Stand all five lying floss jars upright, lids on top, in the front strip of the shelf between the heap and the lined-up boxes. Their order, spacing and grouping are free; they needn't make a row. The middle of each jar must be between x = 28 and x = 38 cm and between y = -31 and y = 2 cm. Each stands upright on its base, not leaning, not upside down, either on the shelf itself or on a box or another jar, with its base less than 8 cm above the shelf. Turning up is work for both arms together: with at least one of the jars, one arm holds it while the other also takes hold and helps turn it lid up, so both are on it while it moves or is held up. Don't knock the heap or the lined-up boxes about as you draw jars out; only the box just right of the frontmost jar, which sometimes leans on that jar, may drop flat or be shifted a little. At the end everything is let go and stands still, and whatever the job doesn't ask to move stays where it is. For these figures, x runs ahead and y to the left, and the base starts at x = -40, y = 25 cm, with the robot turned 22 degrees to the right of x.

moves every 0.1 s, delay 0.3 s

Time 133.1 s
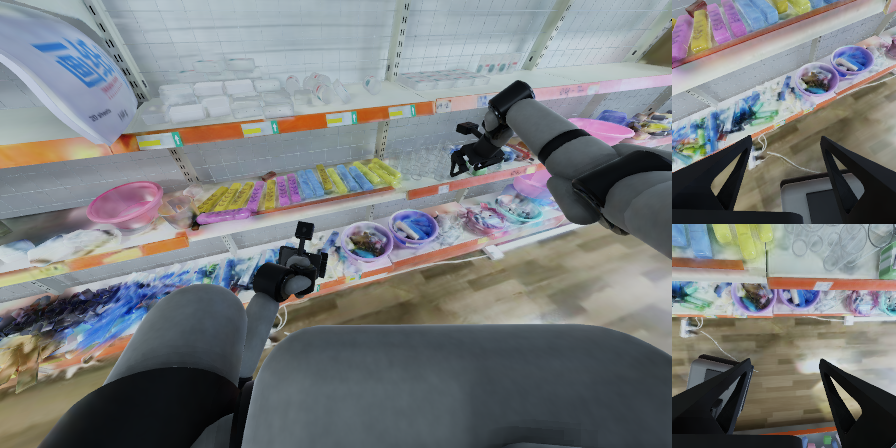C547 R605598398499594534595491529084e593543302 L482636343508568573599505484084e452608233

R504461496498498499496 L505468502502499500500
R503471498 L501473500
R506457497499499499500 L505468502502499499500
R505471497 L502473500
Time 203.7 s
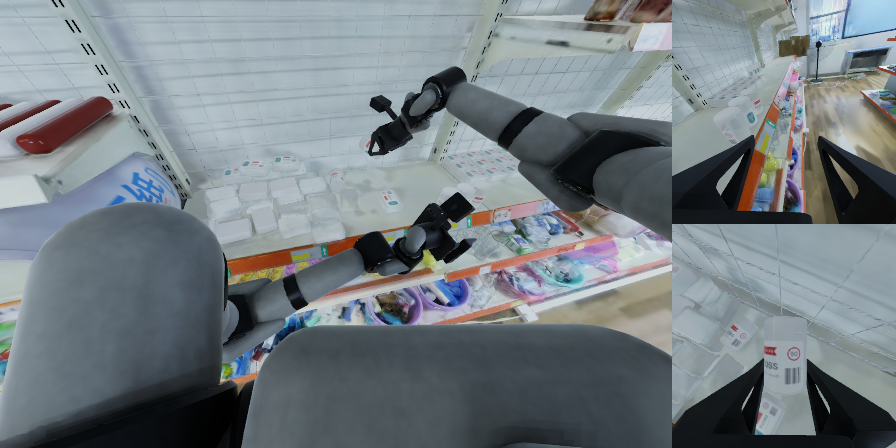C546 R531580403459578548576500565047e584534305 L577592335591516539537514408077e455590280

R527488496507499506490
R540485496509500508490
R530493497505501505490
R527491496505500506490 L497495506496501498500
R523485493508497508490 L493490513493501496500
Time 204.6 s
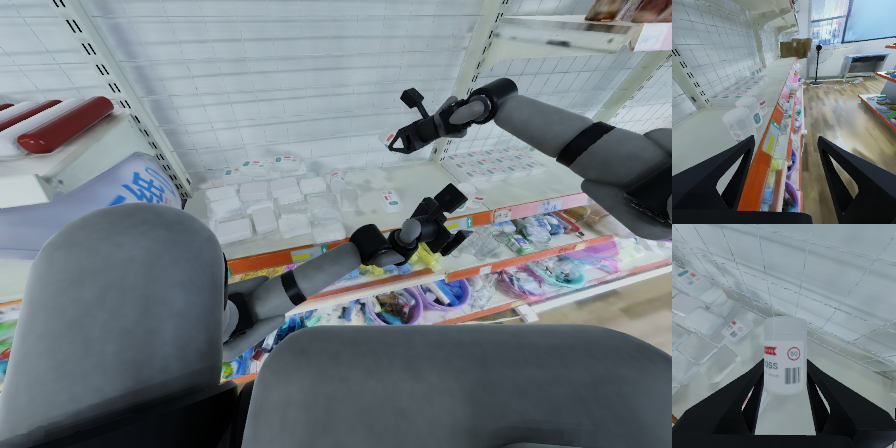C546 R544574400448564556574500567047e601536294 L575590338591516538537510408077e455590280

R530487479509498509490 L489484519489501494500
R527494487505500505490 L495489508493502496500
R520496482505499505490e516498475 L496488509493501496500
R514492475508497508490e518495469 L495485512490502494500
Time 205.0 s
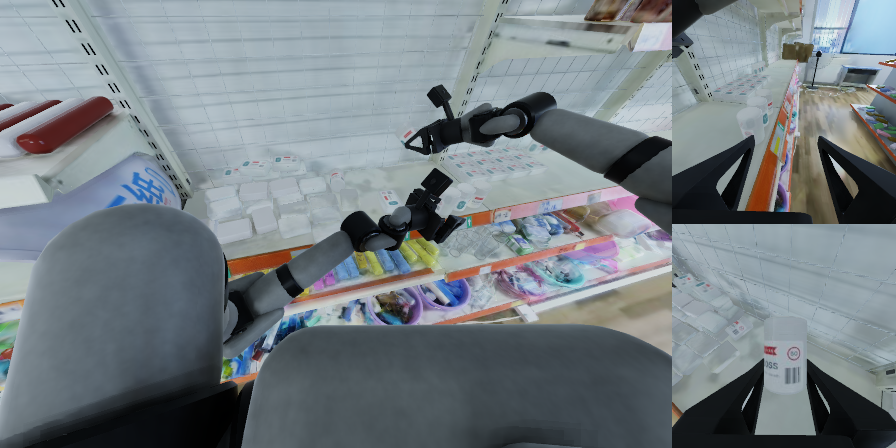C546 R554569396441553562572500569047e610535285 L572586344592515536537497407077e455590280

R521495468508497508490 L491481519489501493500
R520502479503499504490 L496488510493501495500
R516499478504499504490 L496490510492502496500
R510493471507497506490 L494485514489502495500
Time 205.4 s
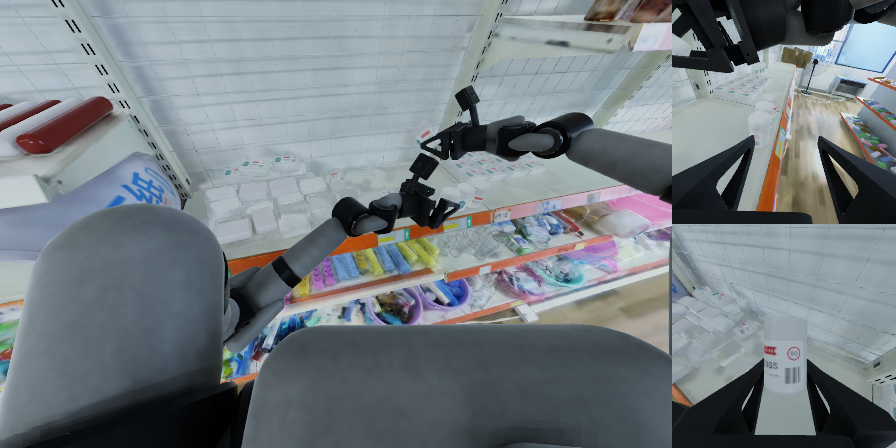C546 R564566387435538566571500570047e618533272 L568581350594512533535481408077e455590282

R516497464506497506490 L491480520489501494500
R519504466504498506490 L494474518488502493500
R516500468506498506490 L495471519486503493500
R510498476505498504490 L496474516490502495500
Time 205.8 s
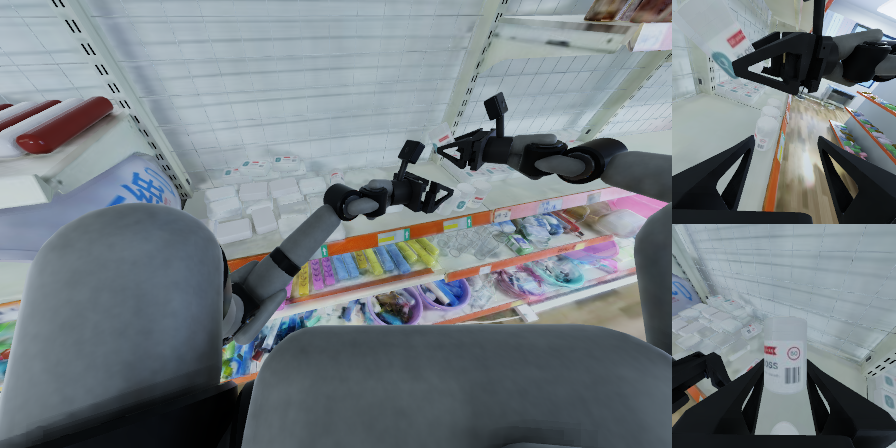C546 R570564378432527568571500571047e622526262 L564576355595510531532467411077e457590284

R504499488 L505472513491502495500e520492515
R499497496 L511471513489502495500e527490517
R496496498 L513468514490501495500
R496496498 L522476512495500497500
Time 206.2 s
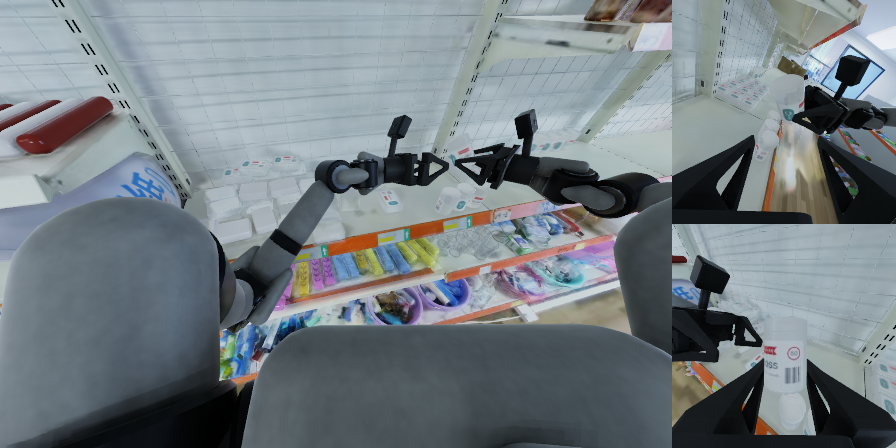C546 R577565368430519569570500571047e622519255 L561567362596507527527453416077e460587288

R497497498 L533489510
R497497498 L532497508499500500491
R498498499 L525496507500500500491
R499498500 L513495505500500500460
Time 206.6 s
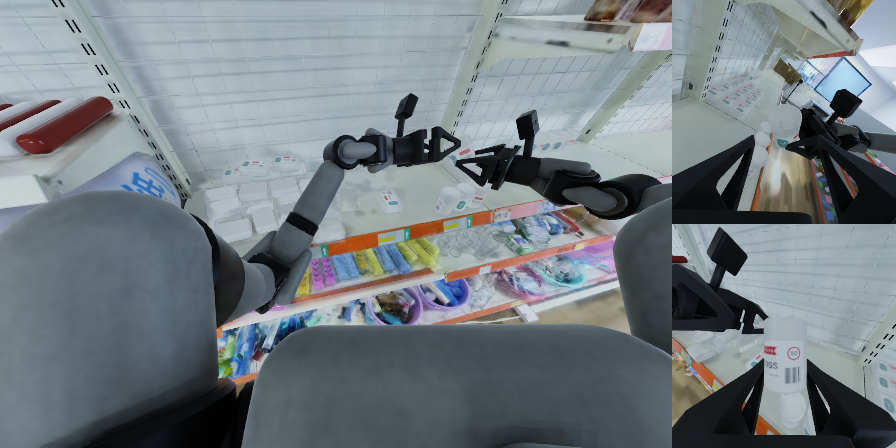C546 R577565367430519569570500572047e622518255 L568558367597505525523441422077e471583295

R499498500 L506497502500500500462
L502498500501500500476
L502499501501500500483
L502499501500500500483
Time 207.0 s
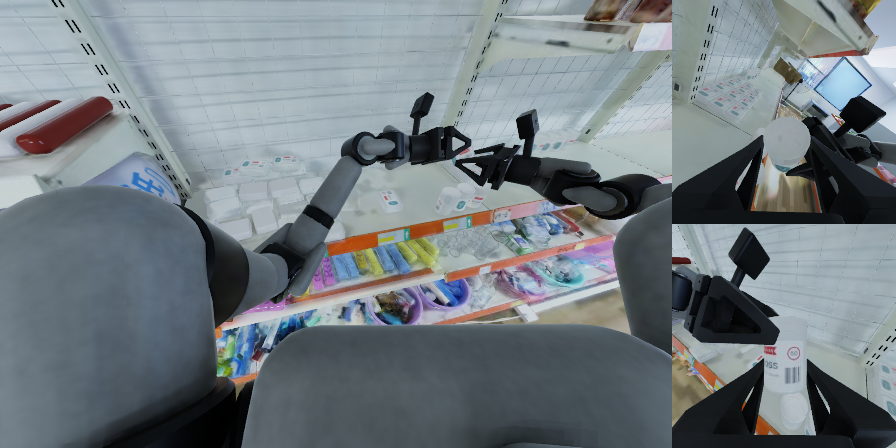C546 R576565367429518568569500572047e622518255 L575558369597505524523440423051e476580298

L502499501500500500483
R499499501505500506490 L502499500506499506490
R498500501511500512490 L502499499511499512490
R495501502514500515490 L502499498514500515490
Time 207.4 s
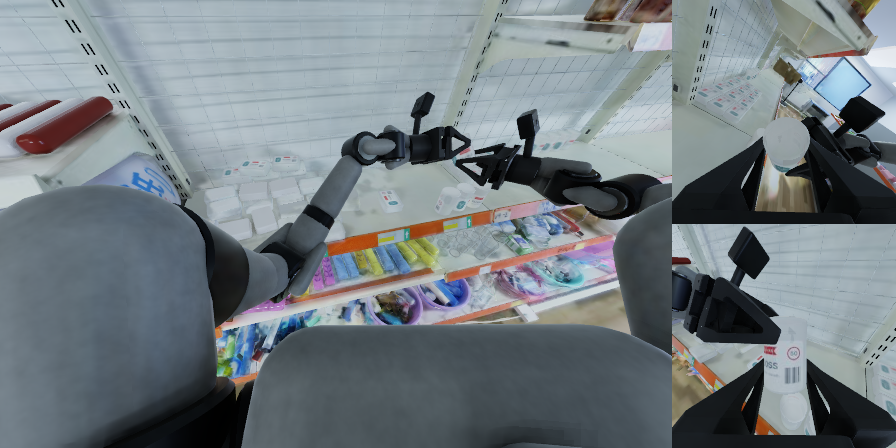C546 R577565367429518568569500572047e622519255 L576558369597505524522440423048e476580298

R494501502513499515490 L501500499514500515490
R494501502513499515490 L501499499514500515490
R494501501513498515490 L501499498514500515490
R493501501513498515490 L500500498514500515490
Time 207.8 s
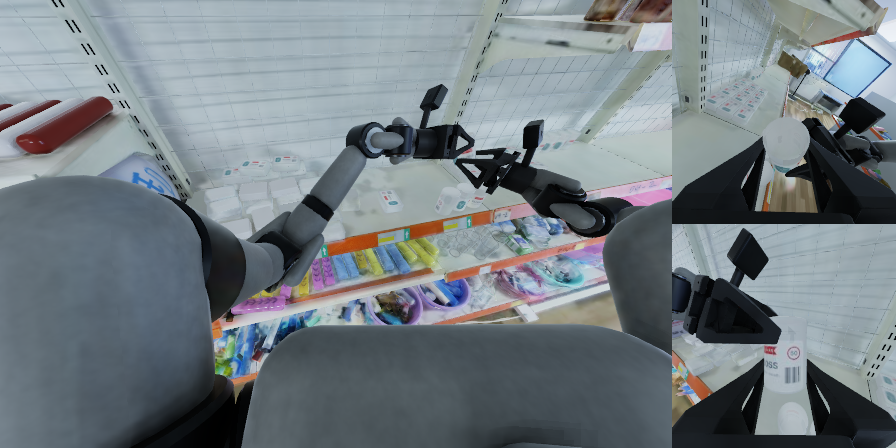C546 R577565368429497570570500571047e623527258 L577557369595515526530456415048e474575301

R493499501514498514490 L500499498514500515490
R493498501514499514490 L501499498514500515490
R493499501514499514490 L501499498514499515490
R494499500509499509518 L500499499509499509490
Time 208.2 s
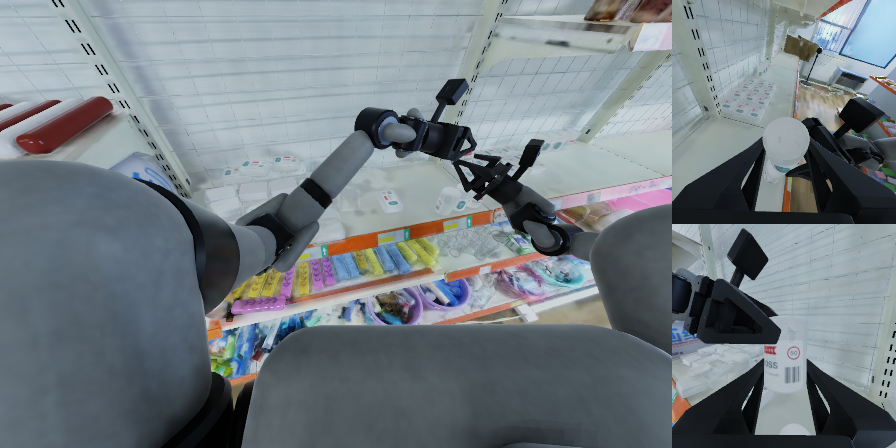C546 R576565369432470567570501572047e622542262 L578557369591529530536479409048e472568304

R494499500503499503518 L499499500503499504490
R497498500501499499515
R500498501 L499498501
L499498501
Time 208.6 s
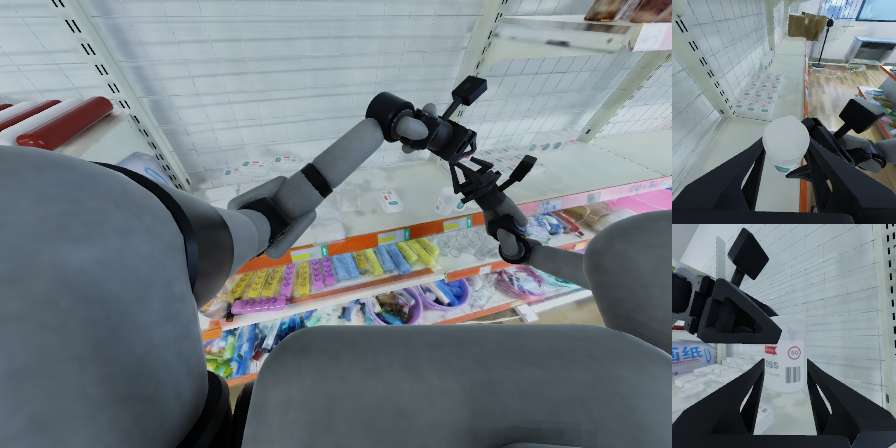C546 R575565369438451561570502572049e619556264 L578558368586539534538498408048e470562306

L499498501
hold
R510505491497500497505 L497504499501499500490
R519512481494500495505 L494510497500498500490
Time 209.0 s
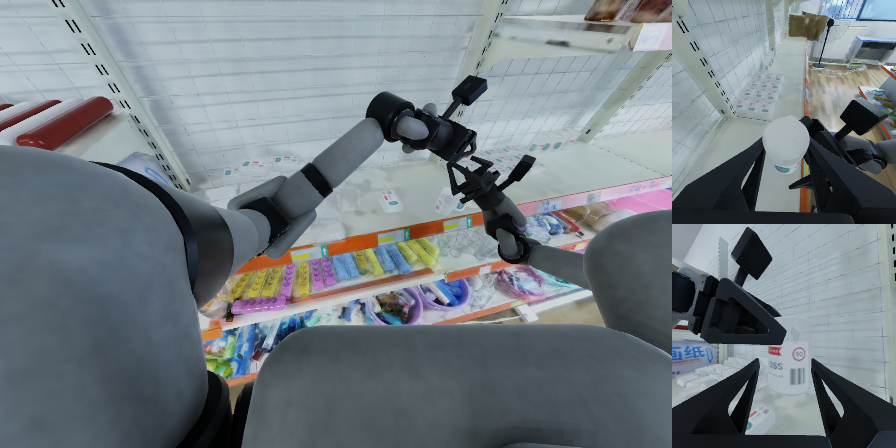C546 R574565369437451560569501573063e619556264 L578558368585539535538498408048e470562306

R525518475492500493500 L493514495500498500490
R516516483494500495500 L493513498
R508500482492500496500 L491517496500497499490
R505483477490499496500 L488520494501495499490
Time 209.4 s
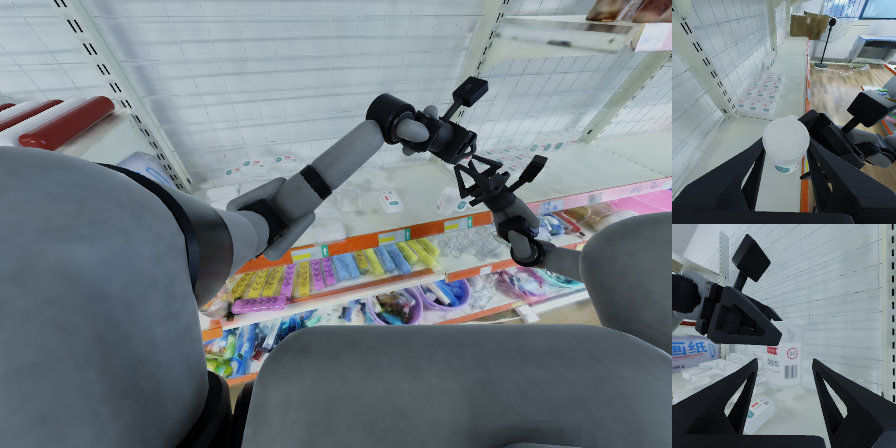C546 R578566365435456561569500573067e622550262 L577559367585539536540500408048e469563305

R508476473489500494500 L486529493499494500490
R505470480490501494500 L486533496499495500490
R495469482490500495500 L489533496500496499490
R492466485490500496500 L490536495500496499490e493526481
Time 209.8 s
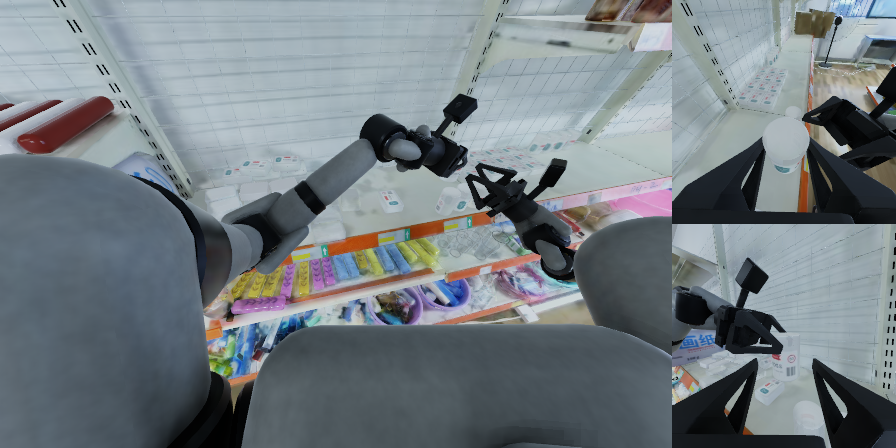C546 R581565356432468565568505573067e623534257 L573566365583539540544500410048e466569302

R497479492493501497500 L493524497500497500490e498521486
R489484502493501497500 L500520497
R478487508489501497500 L504520498
R470478510490501496500 L505525499
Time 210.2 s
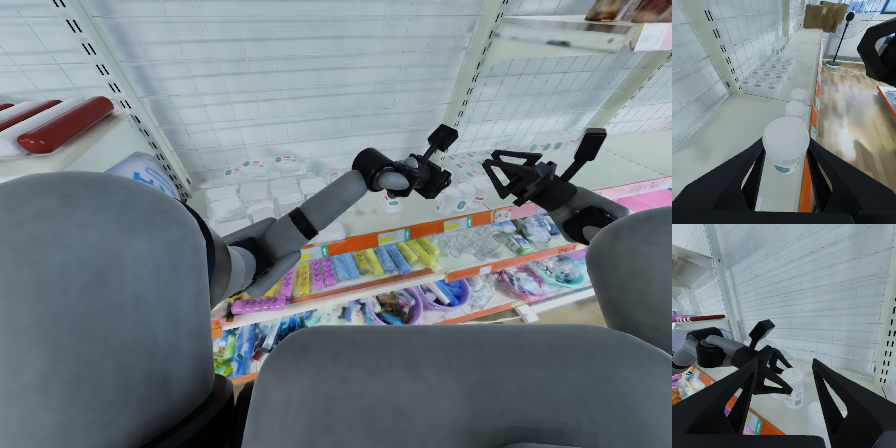C546 R580554350430479568568510573067e620512251 L569578364580539545549500413048e463576297

R483483506495501497500 L502522499
R483493510494501498500 L502516499
R478497516491502498500 L503514499
R468490518492501497500 L504519499
